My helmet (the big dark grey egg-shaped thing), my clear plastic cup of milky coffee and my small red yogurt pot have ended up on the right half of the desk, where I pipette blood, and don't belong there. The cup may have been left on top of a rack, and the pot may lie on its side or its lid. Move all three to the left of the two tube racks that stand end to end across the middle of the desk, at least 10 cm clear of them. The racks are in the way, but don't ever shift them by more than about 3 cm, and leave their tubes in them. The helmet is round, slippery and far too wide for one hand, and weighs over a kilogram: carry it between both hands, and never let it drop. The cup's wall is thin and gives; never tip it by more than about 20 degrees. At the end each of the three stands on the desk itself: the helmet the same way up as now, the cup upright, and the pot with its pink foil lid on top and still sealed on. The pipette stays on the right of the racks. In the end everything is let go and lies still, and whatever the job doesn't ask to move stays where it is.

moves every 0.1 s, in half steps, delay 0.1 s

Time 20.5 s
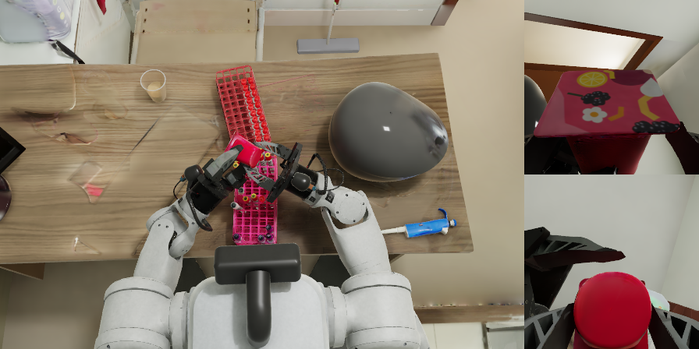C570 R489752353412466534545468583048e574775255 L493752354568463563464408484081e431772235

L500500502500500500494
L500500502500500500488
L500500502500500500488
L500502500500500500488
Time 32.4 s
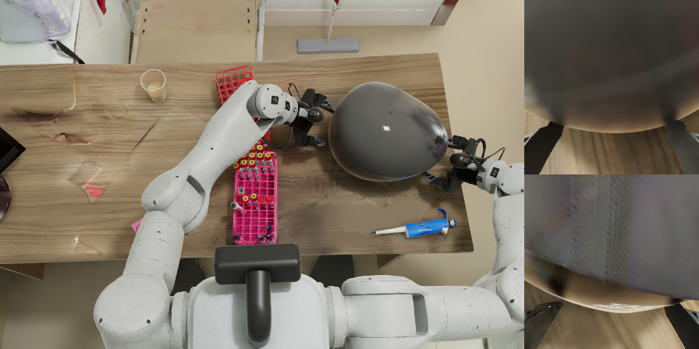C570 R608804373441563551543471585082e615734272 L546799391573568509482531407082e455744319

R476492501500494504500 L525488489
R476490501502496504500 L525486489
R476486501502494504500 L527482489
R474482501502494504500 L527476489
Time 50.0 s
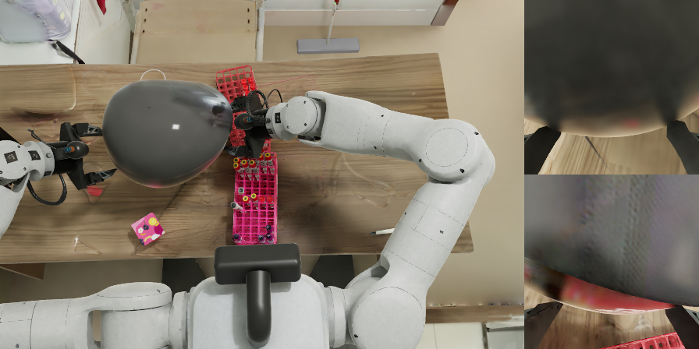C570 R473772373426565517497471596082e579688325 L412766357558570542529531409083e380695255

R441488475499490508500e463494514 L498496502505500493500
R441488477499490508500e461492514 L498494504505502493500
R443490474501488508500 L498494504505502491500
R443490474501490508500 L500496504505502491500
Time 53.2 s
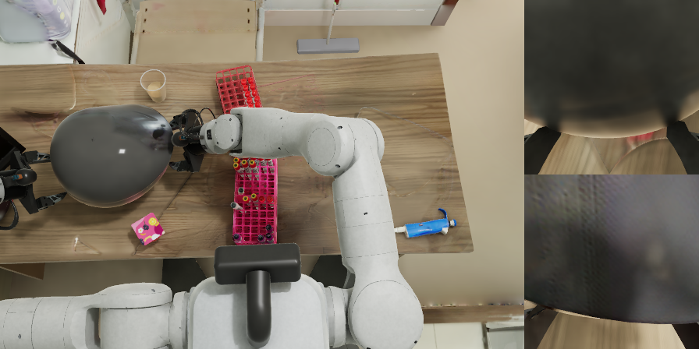C570 R436793371425565512491471595082e535696332 L377788350555571545535529411083e379710259

R450484471497492510500 L512490519509502493500
R446490470497492510500 L508494517507502493500
R444492468497492508500 L506496515507502493500
R446490470497492508500e467508492 L508494519509502493500
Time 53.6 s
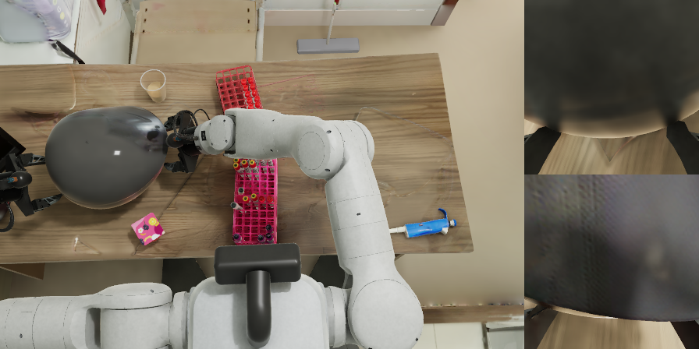C570 R432795371425565512489470595082e531698332 L373790349555571545536529411083e379714260

R448488472497492508500e467506490 L508494519509502493500
R450486471497492510500 L510492519509502493500
R454484471497492510500 L516488520509502493500
R460488470497494510500 L521492522507502493500
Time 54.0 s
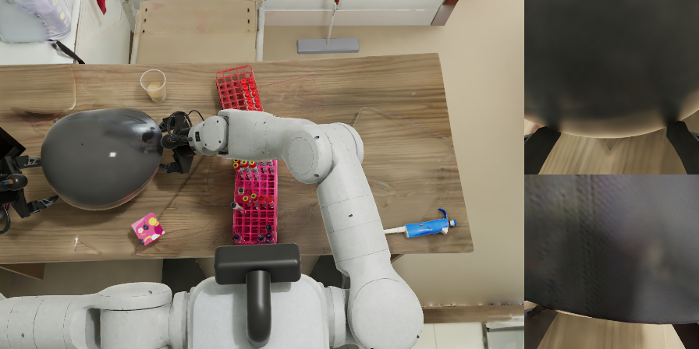C570 R429797371425565511489471595082e527700331 L370791349555570546536529412083e379717261

R464490470497494510500 L525496521507504493500
R465492472497494510500 L525498521507504493500
R463490472497492510500 L525496523509502493500
R465488472499492510500 L525494521509502495500
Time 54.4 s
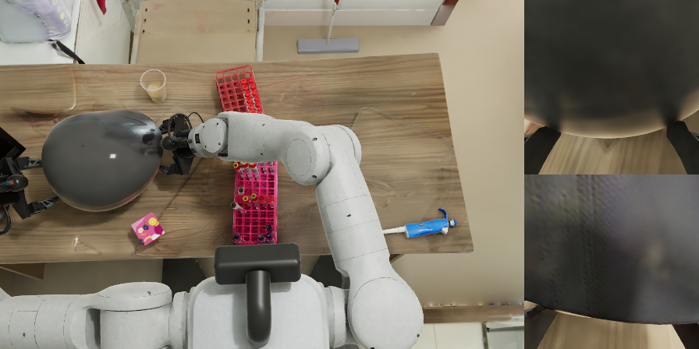C570 R429799371425565511489471595082e527702331 L370793349555570545536529411083e380719262

R464488470497492510500 L525496521507502495500
R464488468497494508500 L526496519507502493500e504518502
R464488470497494508500e479500492 L526496519507502493500
R464488468497492508500 L526496519507502493500
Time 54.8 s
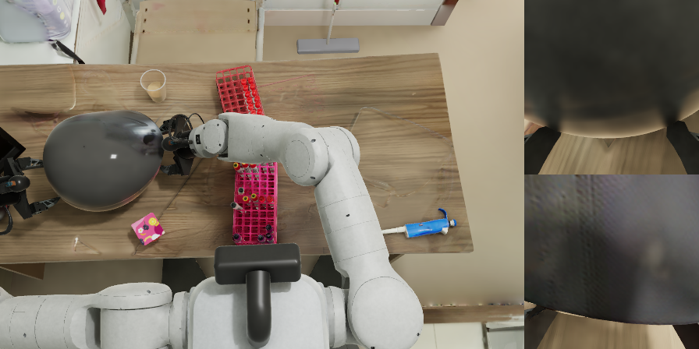C570 R429801371425565512489471595082e526703331 L370795349555570546536530412083e380720262

R462486470497492510500 L524496519507502493500
R464488468497492510500 L524496519507504493500
R466490468497492508500 L524498517507504493500
R466490466497492508500 L526500517507504493500
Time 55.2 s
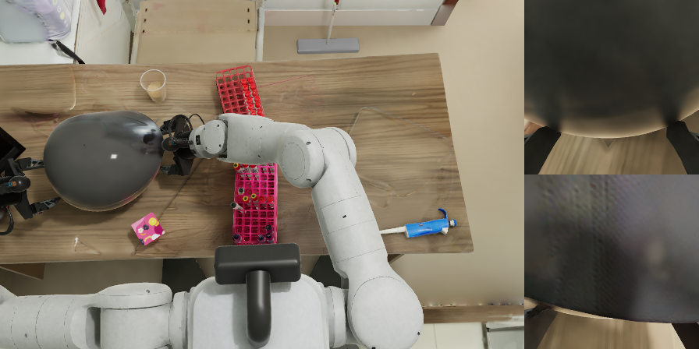C570 R429802372425564512490470595082e525704330 L370796349555570546536530412083e380722262

R466492466497492508500 L526500515505502493500
R466494466497492508500 L526502515505502493500
R466494464497492508500 L526504513505504493500
R465492462497492508500 L526502513506504495500
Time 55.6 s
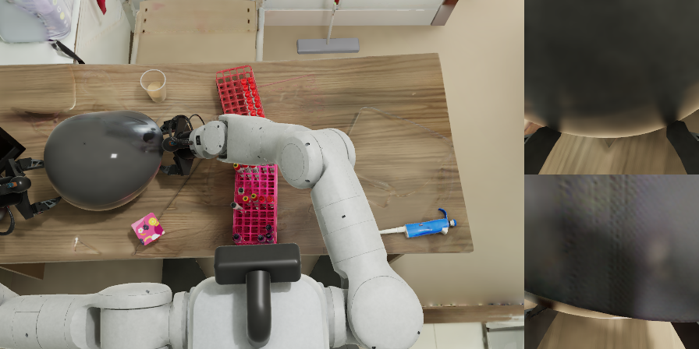C570 R428803372424564513490470595082e525705330 L370797350555569547537531412083e381723262

R467490461497490506500 L526498513504504496500
R467488461495490507500 L525496511503504494500
R465488462495490507500 L526496513505504493500
R466486464497492508500 L524494515506502495500
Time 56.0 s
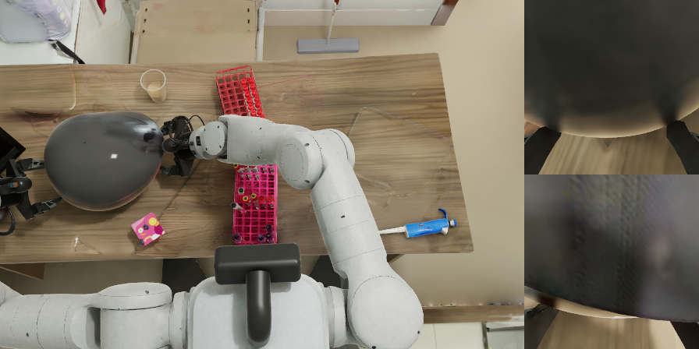C570 R428804372424564512490470595082e525705330 L370798350555569546536530412083e381723263

R466486464497492508500 L526494513506502495500
R466486464497492508500 L526494513505502493500
R466486464497492508500 L526494513505504493500
R465486462495492509500 L524494515505504493500
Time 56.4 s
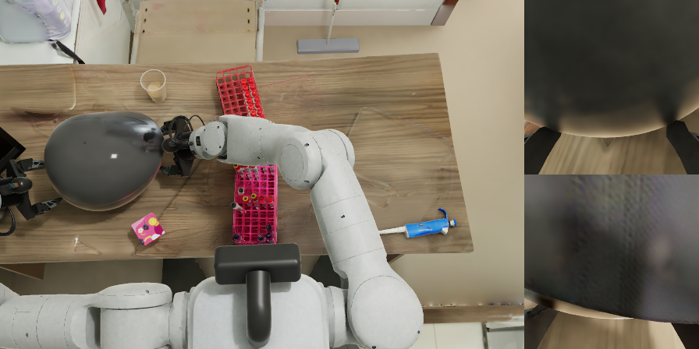C570 R428804372424564513490470595082e525706330 L370798349555569547537530412083e381723263

R467486461495490507500 L524494515505504493500
R468486463497490506500 L524492515506502495500
R468486463497492508500 L524492515506502495500
R467486461497492508500 L526494513506504495500
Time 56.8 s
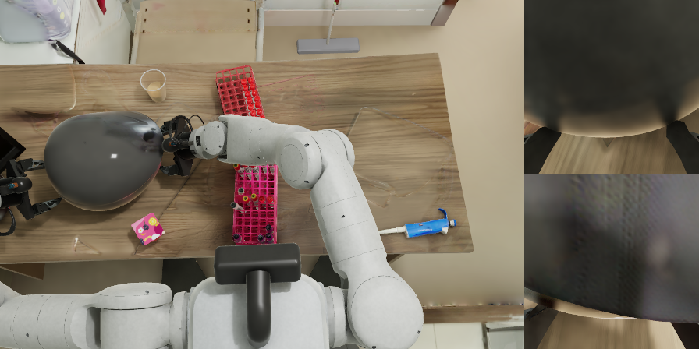C570 R428804372424564513490470595082e525706330 L370798349555569547537530412083e381723263

R467486461495492507500 L524492513505504493500
R467486461495490507500 L524492515505504493500
R468486463497492508500 L524492515506502495500
R478486468497492508500 L514494513506502495500
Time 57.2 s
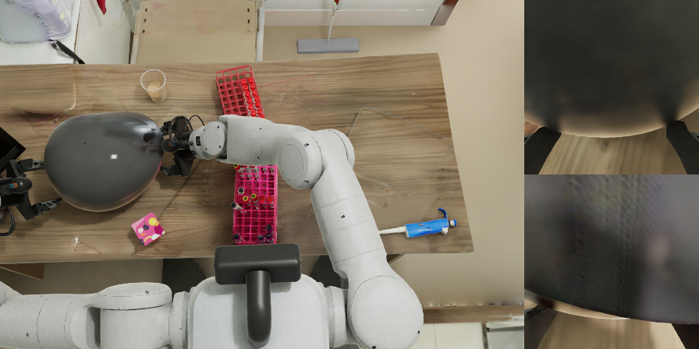C570 R428804372424564513490470595082e525705330 L370798349555570546536530412083e381724263

R489488471497492508500 L503496510505502493500
R508490479497492506500 L485496506506502495500
R525496491496494504500e540504512 L470496503506500497500
R541490503e550496514 L459486497
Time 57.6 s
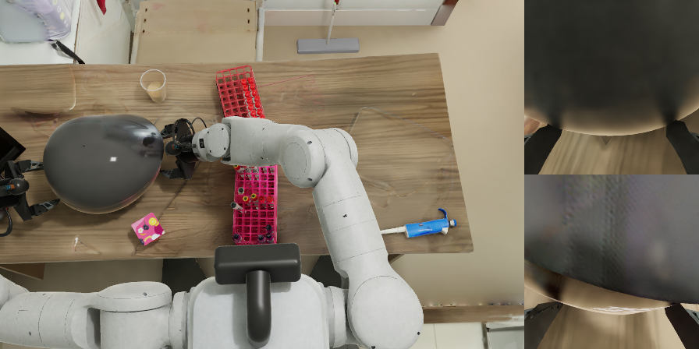C570 R430803369422562508486470594082e528704331 L367798348557568546535531412083e382726266

R549486508 L459478493
R560458499 L464444488
R576436499 L470416483
R579432501e582434499 L467410476
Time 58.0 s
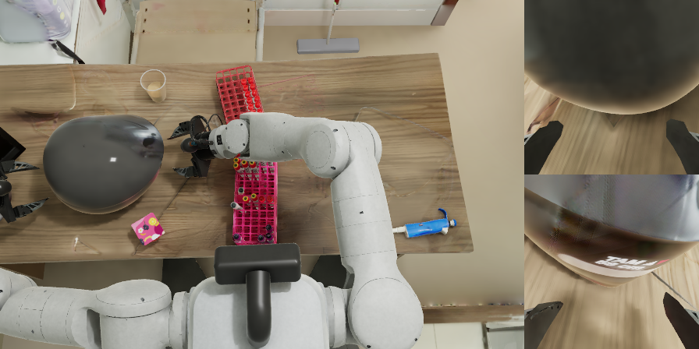C570 R443796369422562508487472595082e539698333 L360788346558566548536532412083e382725267

R572438498e582446495 L471420473
R546454495 L480444482
R528468495 L484468484
R511486495 L495484494
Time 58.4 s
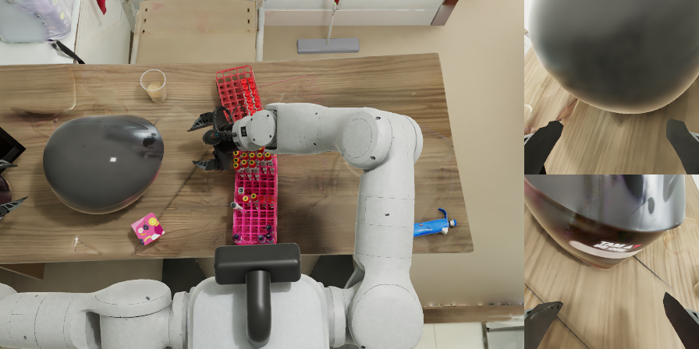C570 R454787369422562508487471595082e550689332 L356776342557567548536532412083e380717264

R504494500 L496492500
hold
L498496502
hold
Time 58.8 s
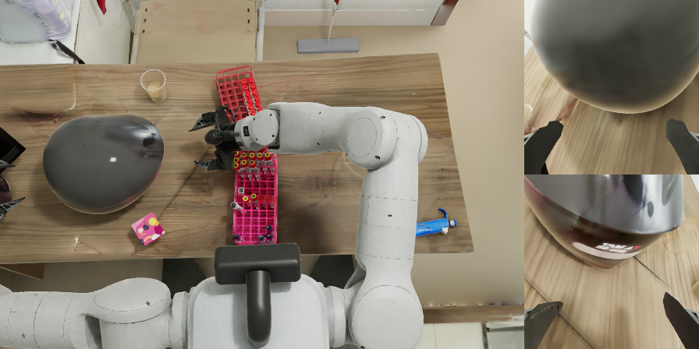C570 R455786369422562508487471595082e552688332 L356776342557567547536531412083e379715264

hold
hold
hold
hold
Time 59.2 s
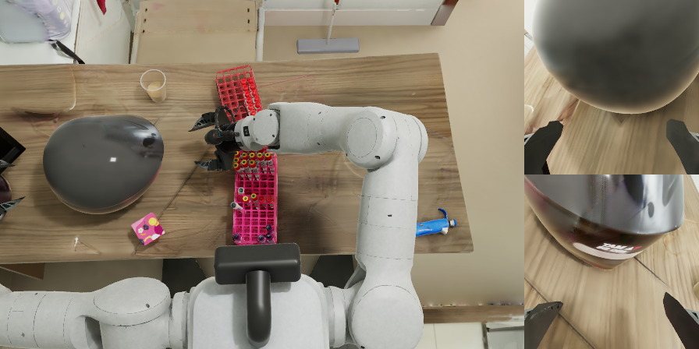C570 R455786369422561508487471595082e552688332 L356775342557567548536532412083e379715264

hold
hold
hold
hold
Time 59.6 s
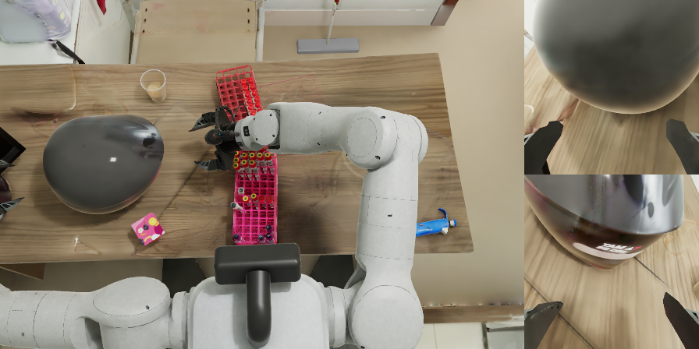C570 R455786369421561508487471595082e552688332 L356775342557567548536532412083e379715264

hold
hold
hold
hold
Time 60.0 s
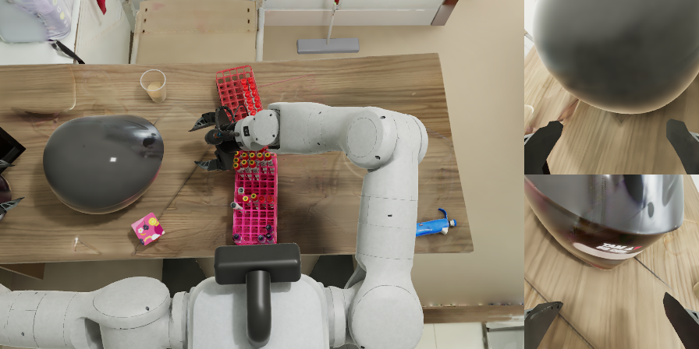C570 R455786369421561508487471595082e552688332 L356775342557567548536532412083e379714264

hold
hold
hold
hold
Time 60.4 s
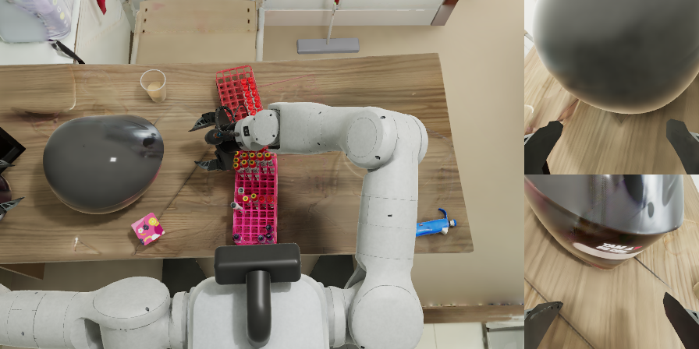C570 R455786369421561508487471595082e552688332 L356775342557567548536532412083e379714265

hold
hold
hold
hold
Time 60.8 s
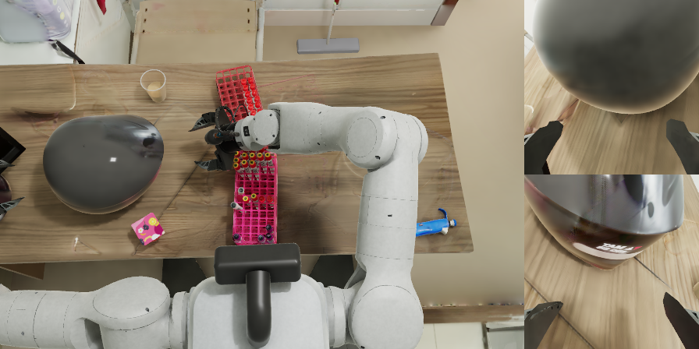C570 R455786369421561508487471595082e552688332 L356775342557567548536532412083e379714265

done
